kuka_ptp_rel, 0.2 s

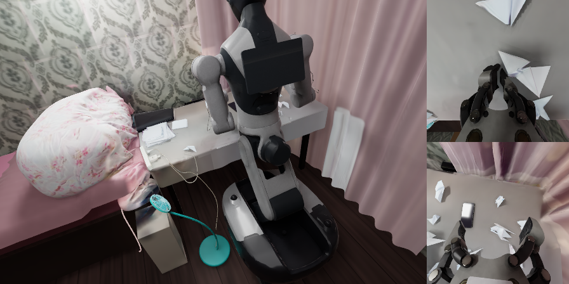R joints -89 -79 93 -127 -78 -2 65, 454 -249 234, 80 10 -59, 14 -99 2, 121. L joints 95 -96 -71 -102 99 14 -74, 314 115 13, 27 -1 -96, -3 -100 0, 0. Camera -968 505 915, 76 -18 -62, -34 -93 -14

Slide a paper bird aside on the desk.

L: PTP_REL {A1 -0.12, A2 -0.46, A3 0.53, A4 0.41, A5 0.48, A6 0.47, A7 0.07}
